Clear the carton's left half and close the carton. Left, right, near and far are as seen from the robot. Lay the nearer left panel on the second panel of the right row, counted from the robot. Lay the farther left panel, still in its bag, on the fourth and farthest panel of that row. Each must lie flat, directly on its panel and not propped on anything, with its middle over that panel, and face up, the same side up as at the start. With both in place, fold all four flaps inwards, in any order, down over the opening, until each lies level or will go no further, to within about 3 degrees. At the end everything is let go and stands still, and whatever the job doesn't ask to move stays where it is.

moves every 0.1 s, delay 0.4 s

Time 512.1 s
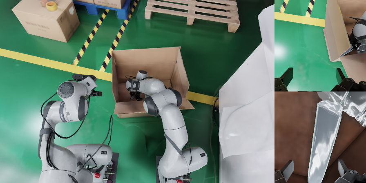C560 R494846418481593470558486420088e535706351 L429725375503589546600500492088e433676225

R493492490497510496500
R495493492498507498500
R496494494499505499500
R499495495499503500500
R500495496
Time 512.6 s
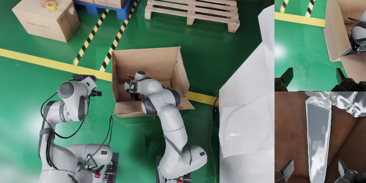C560 R493845416484594470546481414088e533704349 L429725375503589546600500492088e433676225

R499496496
R499496497
R498496497
R499497497
R499498498
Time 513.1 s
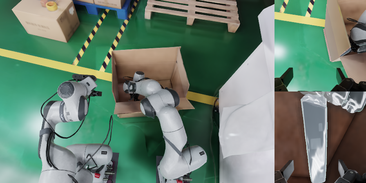C560 R492845415485594471542479412088e531703348 L429725375503589546600500492088e433676225

hold
hold
hold
hold
hold
